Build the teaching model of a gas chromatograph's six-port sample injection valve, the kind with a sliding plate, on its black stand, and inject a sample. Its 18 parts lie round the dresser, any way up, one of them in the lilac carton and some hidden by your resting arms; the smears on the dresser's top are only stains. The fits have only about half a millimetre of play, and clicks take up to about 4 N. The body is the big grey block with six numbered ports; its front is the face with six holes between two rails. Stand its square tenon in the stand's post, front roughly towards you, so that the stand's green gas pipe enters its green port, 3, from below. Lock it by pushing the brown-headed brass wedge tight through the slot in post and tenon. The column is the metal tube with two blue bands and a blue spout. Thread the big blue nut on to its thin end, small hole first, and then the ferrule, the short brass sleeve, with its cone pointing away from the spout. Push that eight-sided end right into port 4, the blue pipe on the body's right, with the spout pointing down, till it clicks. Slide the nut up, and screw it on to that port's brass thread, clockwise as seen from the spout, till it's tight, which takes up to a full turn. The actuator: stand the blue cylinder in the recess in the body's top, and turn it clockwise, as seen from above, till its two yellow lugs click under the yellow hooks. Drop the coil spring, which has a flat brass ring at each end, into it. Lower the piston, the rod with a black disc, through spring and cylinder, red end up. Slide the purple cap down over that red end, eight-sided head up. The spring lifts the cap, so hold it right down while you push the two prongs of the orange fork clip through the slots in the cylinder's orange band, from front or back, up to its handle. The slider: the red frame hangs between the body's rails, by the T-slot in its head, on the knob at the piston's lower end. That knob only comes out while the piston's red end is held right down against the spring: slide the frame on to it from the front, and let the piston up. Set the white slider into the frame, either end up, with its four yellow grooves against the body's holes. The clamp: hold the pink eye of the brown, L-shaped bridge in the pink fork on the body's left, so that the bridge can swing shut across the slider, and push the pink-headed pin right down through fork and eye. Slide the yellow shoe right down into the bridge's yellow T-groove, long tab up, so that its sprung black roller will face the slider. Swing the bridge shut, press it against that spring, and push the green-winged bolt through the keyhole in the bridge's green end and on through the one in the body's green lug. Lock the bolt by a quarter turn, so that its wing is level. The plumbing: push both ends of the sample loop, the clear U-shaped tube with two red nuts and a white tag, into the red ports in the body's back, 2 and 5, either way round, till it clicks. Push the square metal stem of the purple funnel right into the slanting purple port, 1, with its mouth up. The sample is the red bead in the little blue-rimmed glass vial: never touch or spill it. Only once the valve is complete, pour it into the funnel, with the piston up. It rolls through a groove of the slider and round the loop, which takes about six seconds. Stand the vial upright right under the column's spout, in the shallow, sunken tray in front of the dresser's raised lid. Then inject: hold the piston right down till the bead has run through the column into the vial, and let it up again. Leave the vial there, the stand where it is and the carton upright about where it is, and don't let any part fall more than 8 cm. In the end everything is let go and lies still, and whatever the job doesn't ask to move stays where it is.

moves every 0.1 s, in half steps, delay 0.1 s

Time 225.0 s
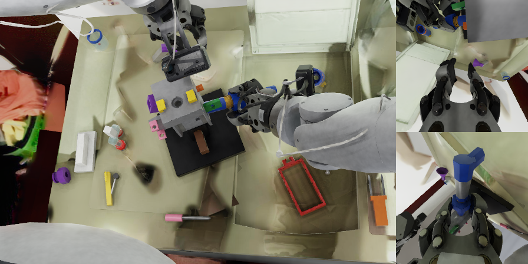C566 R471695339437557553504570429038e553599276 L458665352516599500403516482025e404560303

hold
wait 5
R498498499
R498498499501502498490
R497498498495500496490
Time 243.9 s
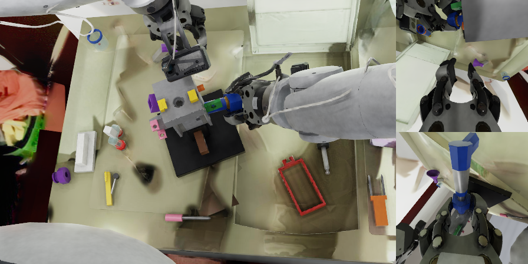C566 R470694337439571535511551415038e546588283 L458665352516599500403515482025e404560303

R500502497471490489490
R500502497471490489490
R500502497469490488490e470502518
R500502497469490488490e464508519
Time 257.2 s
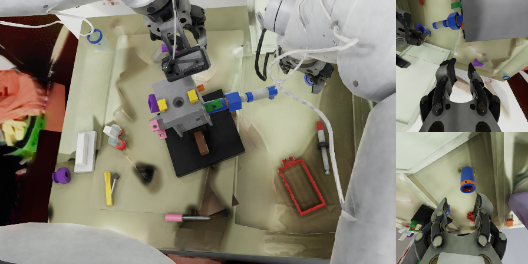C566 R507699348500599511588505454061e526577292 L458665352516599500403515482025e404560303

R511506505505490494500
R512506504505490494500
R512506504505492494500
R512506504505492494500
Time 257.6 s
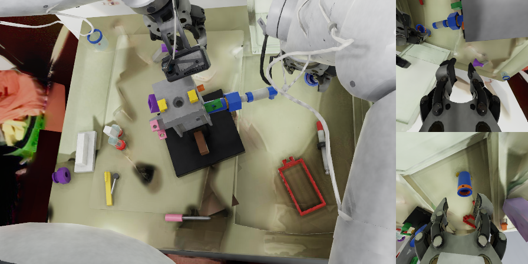C566 R509700349504599515591503459061e526577292 L458665352516599500403515482025e404560303

R511506505505490494500
R506504502504494495500
hold
hold
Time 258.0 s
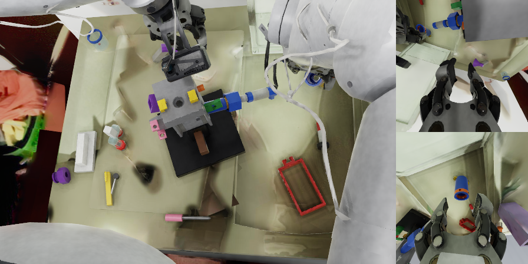C566 R511701350507598518593501464061e525577293 L458665352516599500403515482025e404560303

hold
hold
R500514503498498499500
R502524504
R503528502500496497500
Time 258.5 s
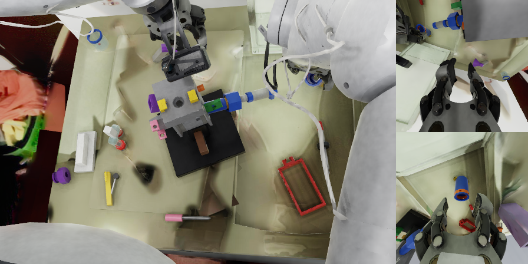C566 R512702350507598518593500464061e525578293 L458665352516599500403515482025e404560303

R502518501
R502514501
R500514503
R502516501498498499500
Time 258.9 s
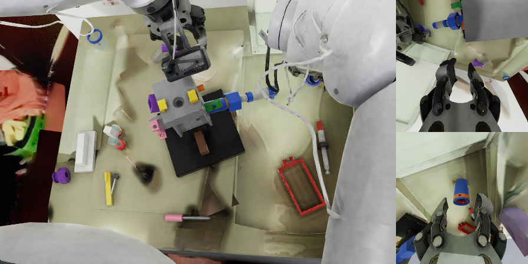C566 R512706351508598518594499466061e523582293 L458665352516599500403515482025e404560303

R502518501
R500516503
R500514500500498500500
R500508500
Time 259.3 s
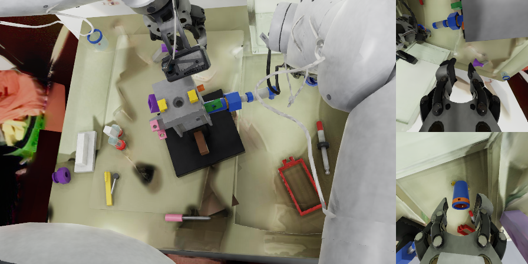C566 R512709351508598517594498466061e522585294 L458665352516599500403515482025e404560303

R500504500
hold
hold
hold
R500502500500500500460
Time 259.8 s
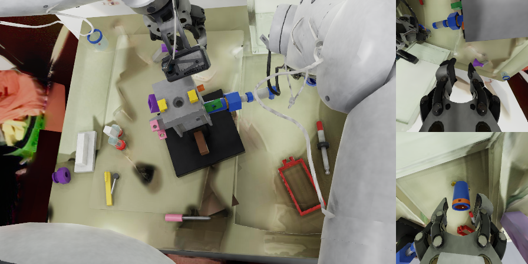C566 R512709351508598518594498467061e522585294 L458665352516599500403515482025e404560303

R500502500500500500460
R500500500500500500460
R500500500500500500463
R500500500500500500463
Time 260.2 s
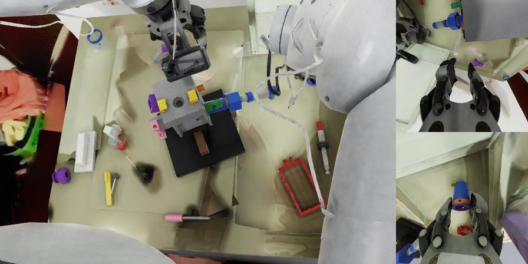C566 R512710351508598518594498467039e522585294 L458665352516599500403515482025e404560303

R500500500500500500463
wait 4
R497470498498496499490 L493494500497496493500
R496440495498490499490 L486488499497494488500
R496428499500490497490 L482484502496494485500
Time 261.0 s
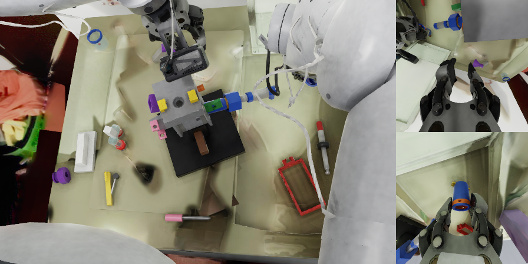C566 R512706350508598517595497469039e522582294 L457665352519598499404518481025e401559304

R491438491496480495490 L482480497496492482500
R483448483494468495490 L478478496495490479500
R476450478492462494490 L475478497495490476500
R478450479493462493490 L475478497495490476500
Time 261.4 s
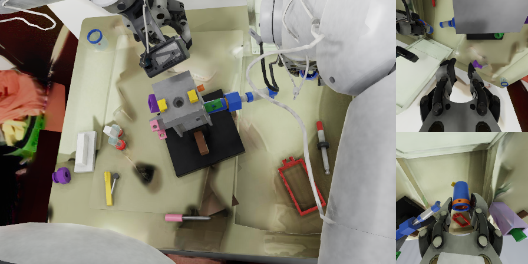C566 R509695348508599515599494487039e521571292 L453661352532595497408531474025e391556304

R477450481493464493490e493454490 L474484491498488479500
R478450479492464494490e494456488 L473486486500486480500
R475450480492464497490 L472490480498486479500
R477450481494464495490 L474492481498484479500e422502488
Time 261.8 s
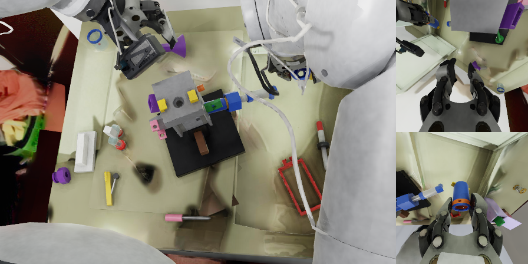C566 R505685343509599511598490514039e518562290 L448658350547588500417544466025e377554303

R480452480493464493490 L472496477500484480500
R480452480493462493490 L476496472501484481500
R478450479493462493490 L473502468502482484500
R478450479493464493490 L473504468502480484500
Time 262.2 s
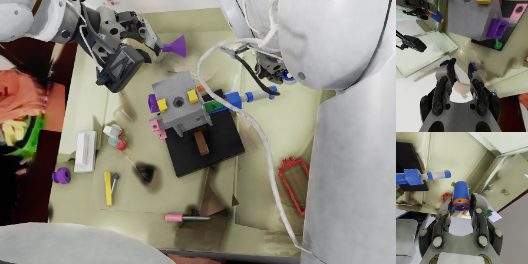C566 R500676339511599508590487541039e514553288 L443657346558581507429556458025e362555300

R475450480494464495490 L471508464502482484500
R475450480494462495490e494464478 L473506466502482484500
R478450479493462493490e495466479 L473508466503480485500
R475452480492464494490 L473508466503480485500e437526467
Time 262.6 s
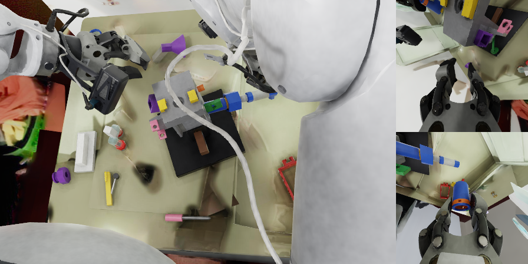C566 R496666334514599506575486565039e511545284 L438658340566573518442565450025e350557294

R475452480494464495490 L473508463502482484500e439530465
R475450480494462495490 L474508464502482484500
R476450478492462494490 L478512462502482484500
R477450481493464493490 L479514460502480484500
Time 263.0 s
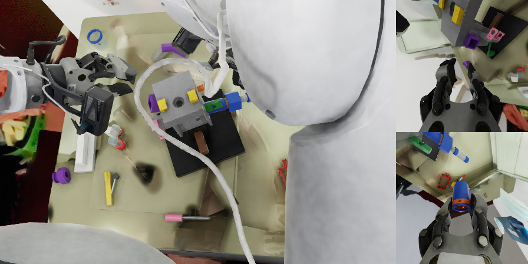C566 R491657329516599504554488583039e509539279 L433659334570564530457572446025e339562288

R475452480495464494490 L480516459501480486500
R474452481494462495490 L484516457502482484500
R467458481494462495490 L498524452500482483500
R459462485495464494490 L508532444499482484500
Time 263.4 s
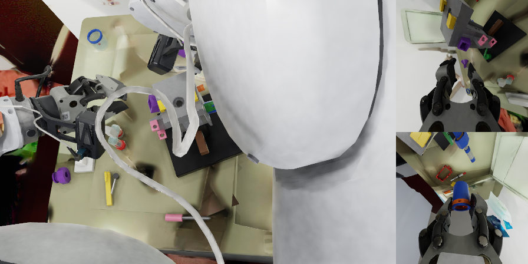C566 R487647325519598503529491595039e506534275 L430661328573554542475578443025e333568284

R443470486494462495490e486496495 L512530449499488487500e495548504
R433474491495462496490e486502502 L510524458497492490500e496540502
R452488495497478500490 L504512481497494493500
R452496498498482499490 L503504490
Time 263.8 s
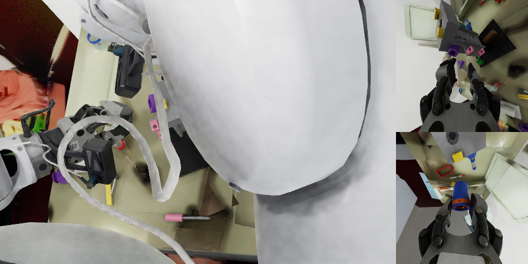C566 R476642323521598504504495600039e503533273 L431666320573548549486580442025e332575284

R444498499497478498490
R438498497498476499490
R461500499500484500490e497516515
R468506499498488499490e505520521
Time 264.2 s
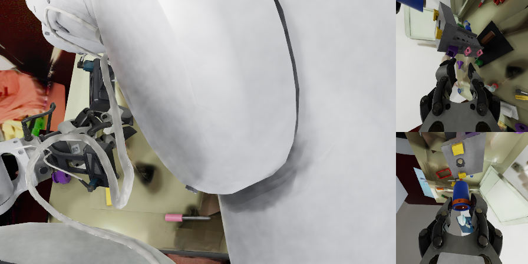C566 R466641323522597506490496599039e498534275 L431666319573548549487580441025e332576284

R468512499497492500490
R470512498499492502490
R478510499499492502490
R481506499497494500490e504516515
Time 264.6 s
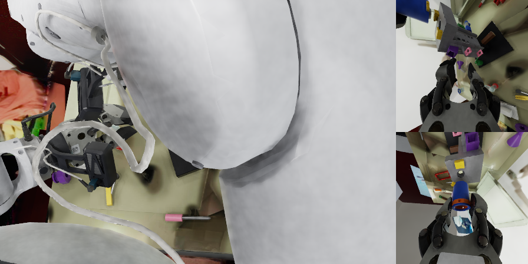C566 R461643323522597507484497599039e498538278 L431666319573548549487580441025e332576284

R484506498498494499490e507518517
R482508497
R484506498499496502490
R484506501500494500490
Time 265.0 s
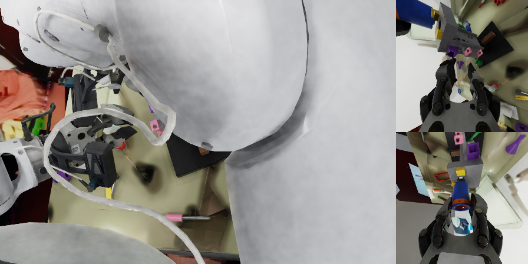C566 R458644322522597507480498598039e498541280 L431666319573548549487580441025e332576284

R490504500
R496502499e509508509
Re513508507
hold
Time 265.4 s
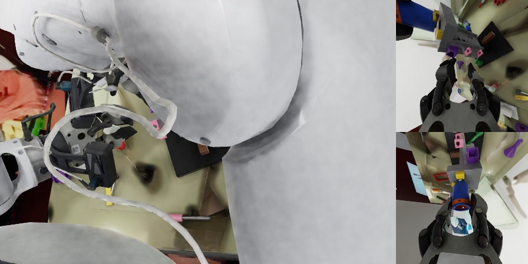C566 R457645322522597507477498597039e497542281 L431666319573548549487580441025e332576284

hold
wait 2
R500504500
R498508499503498500490
R500510497
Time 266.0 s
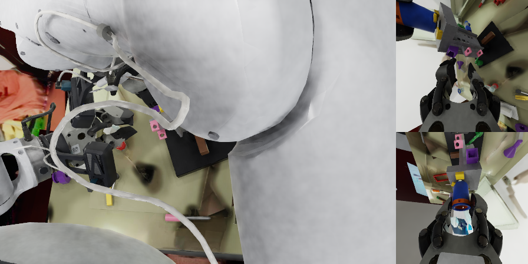C566 R457645323522597508477497597039e498542281 L431666319573548549487580441025e332576284

R501510496e510512510
R499512494e512516514
R499516494
R499516494
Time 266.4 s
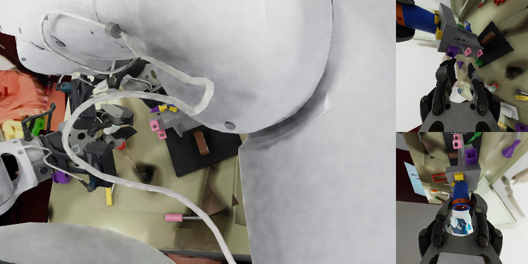C566 R456646323522597510477496597039e499544282 L431666319573548549487580441025e332576284

R501514496
R504512495
R505512496
R506510495
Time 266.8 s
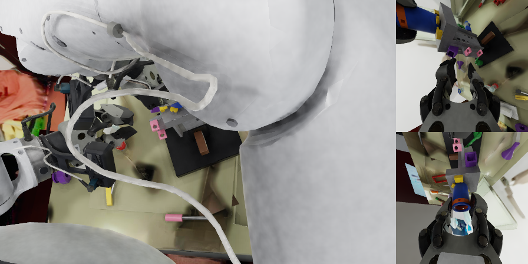C566 R456646323521597509477496597039e500544283 L431666319573548549487580441025e332576284

R506510495
R506510495
R506510495
R506510495
R506510495
R506510495
R508510496
R508510496
R506504495
R506500495
R508494496
R505490496
R503492500e510504503
Re509506504
hold
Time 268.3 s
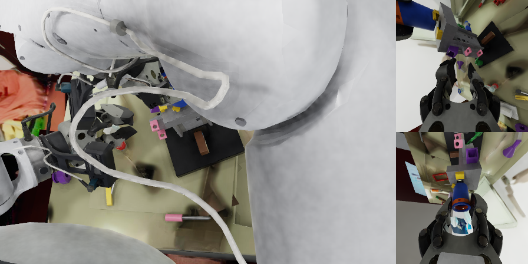C566 R457645322522597509477497597039e501544283 L431666319573548549487580441025e332576284

hold
hold
R498502499498500513490
R496506499497500525490
R503502500497500518490
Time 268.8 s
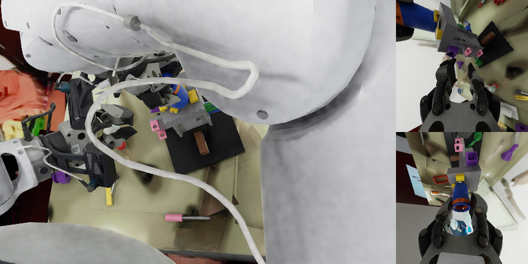C566 R456646322516598508476496597039e503544283 L431666319573548549487580441025e332576284

R504500498
hold
hold
hold
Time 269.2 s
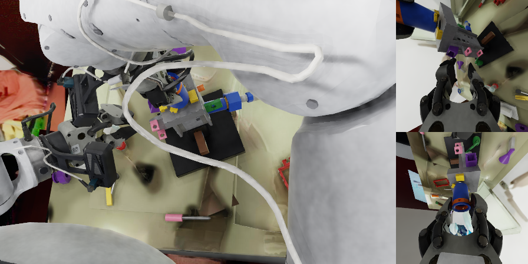C566 R456646322511599507477496597039e508545283 L431666319573548549487580441025e332576284

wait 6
R498502499
R498506499
R500508500
R500508500
R503506500
R504504498
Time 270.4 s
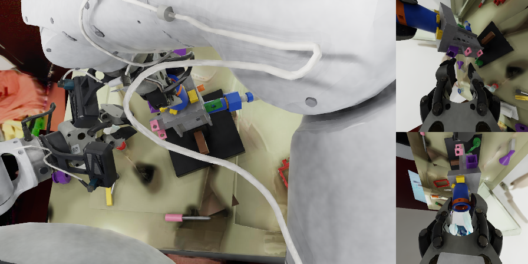C566 R456647322511599507476496597039e508545284 L431666319573548549487580441025e332576284

R501502498
R497502500
R498502503
R498502506
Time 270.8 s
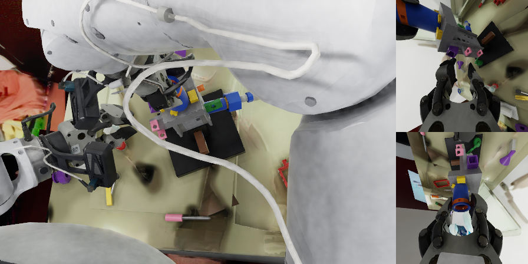C566 R456647322511599507476496597039e508545284 L431666319573548549487580441025e332576284

R502502504
R506502502
R504504501
R501506498
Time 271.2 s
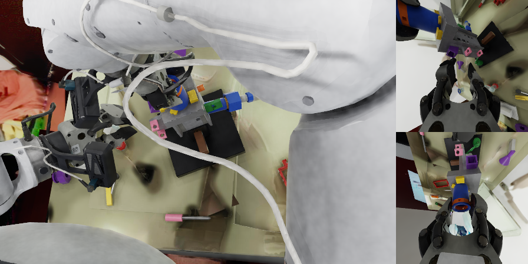C566 R456647322511599507476496597039e508545284 L431666319573548549487580441025e332576284

R500506500
hold
hold
hold
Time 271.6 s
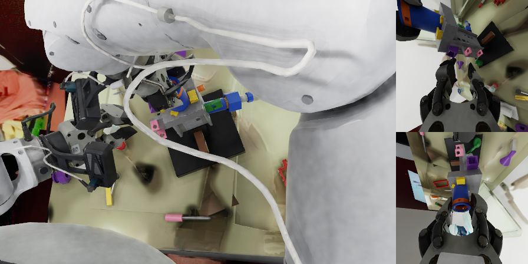C566 R456648322511599507476496597039e507546284 L431666319573548549487580441025e332576284

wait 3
R501502498500516500490
R501502498498530499490
R503502500498534499490
R501502498498534499490
R501500498498534499490
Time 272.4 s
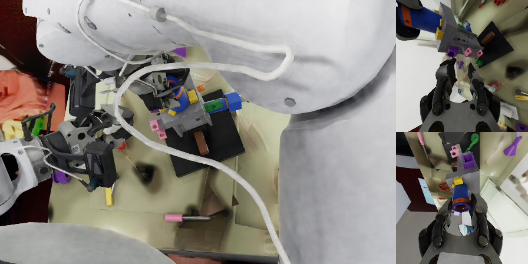C566 R456648322512599504497496600039e506546284 L431666319573548549487580441025e332576284

R501500498500534500490
R501502498500534500490
R501502498497534500490
R501502498497534500490
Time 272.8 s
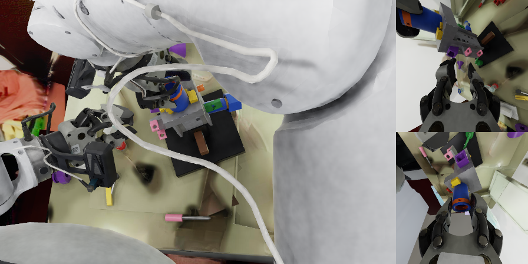C566 R456648322512599500523497597039e505547285 L431666319573548549487580441025e332576284

R501502498498534499490
R500502497498532499490
R500502497498532499490
R501500498498534499490
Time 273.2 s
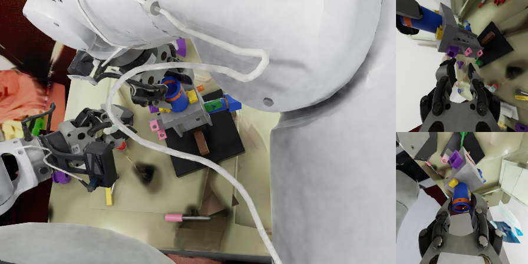C566 R456648321512599496547498588039e505548285 L431666319573548549487580441025e332576284

R501500498499534502490
R501502498499534502490
R500502497497534500490
R500500497498520499490
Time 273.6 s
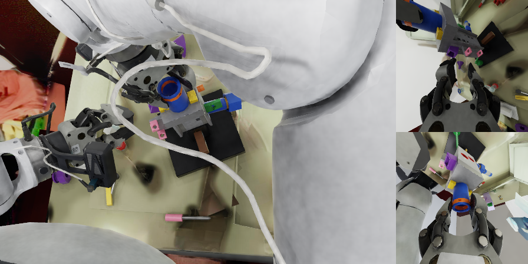C566 R456648321510599493567498574039e505548286 L431666319573548549487580441025e332576284

hold
hold
hold
R503500500500500500514
R503500500500500500512
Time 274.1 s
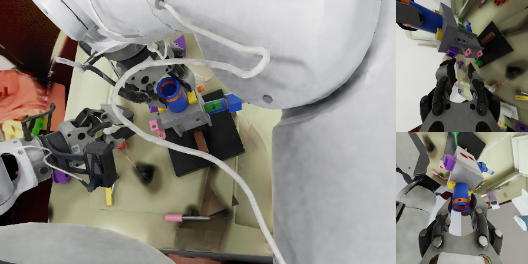C566 R455648321510599492571498570039e505549286 L431666319573548549487580441025e332576284

R502500501500500500510
hold
hold
hold
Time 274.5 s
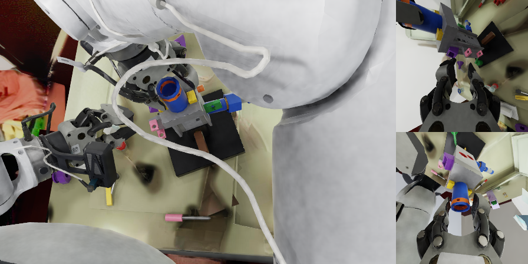C566 R456648321510599492572498570050e505548286 L431666319573548549487580441025e332576284

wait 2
R497498500
R493464503
R491430506
R491446509
R496480505
hold
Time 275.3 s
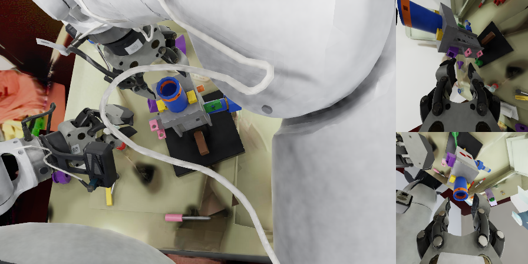C566 R455640322510599492571498570050e506545284 L431666319573548549487580441025e332576284

hold
R520496520505502511496
R541494539510506520500
R548492542510508520500
R555502530509506514500
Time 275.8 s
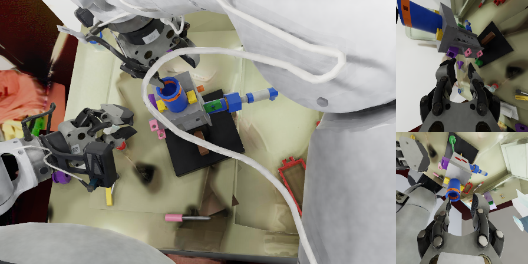C566 R459639327501600497573501569047e513545283 L431666319573548549487580441025e332576284

R561514525510504510500
R570520523509502509500
R542512513504502505500
R543514509503502500500
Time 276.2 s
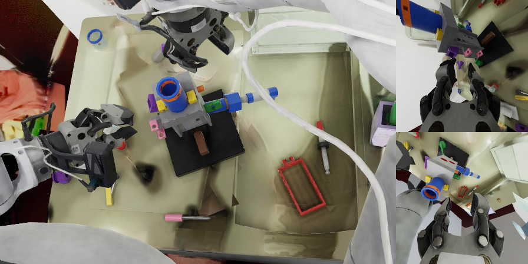C566 R470641332494600503574502568047e524545281 L431666319573548549487580441025e332576284

R555524510506500499500
R571530512507502500500
R544518504
R541518505503500500500e534514495
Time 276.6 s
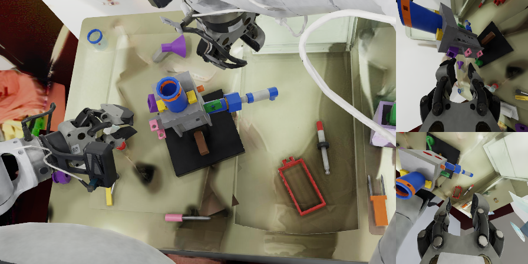C566 R481646334494600507574499567047e531546279 L431666319573548549487580441025e332576284

R553524509506498499500e539518494
R564534507504500501500
R540522502
R542522503503502500500
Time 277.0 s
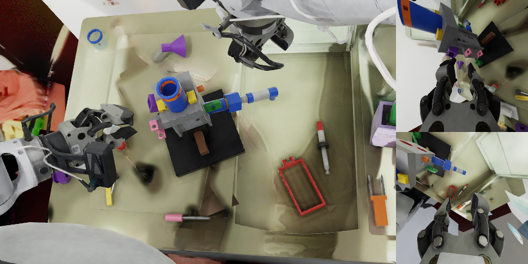C566 R491650336495599511573497568047e538548277 L431666319573548549487580441025e332576284

R554526507506500499500
R570534506504500498500
R542522503
R540522502503502500500
